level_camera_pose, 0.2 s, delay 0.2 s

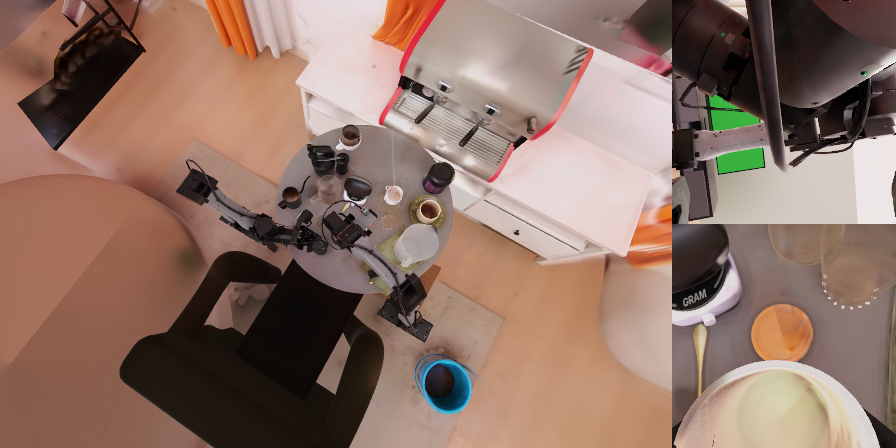R 92 1108 282, 32 82 48, 75 9 -66, 61. L -49 982 193, 97 -19 -18, -19 -98 5, 98. Camera 1263, 0 97 25, 100 0 0
R523777321532582548575509434061 L488746298597481482481402505098

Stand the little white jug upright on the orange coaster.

R524780323537582544572505431056 L488746298597482482482402504098
